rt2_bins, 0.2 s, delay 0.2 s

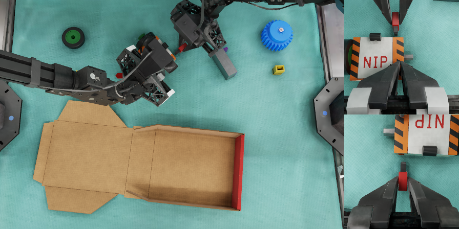R 198 -39 21, -21 44 -87, 72 67 16, 11. L 129 22 42, 55 -46 -69, -74 -66 -15, 0. Camera -160 13 786, 22 -2 -98, -1 -100 2

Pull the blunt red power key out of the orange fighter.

0 128 128 128 128 128 128 255 128 128 128 128 128 127 255
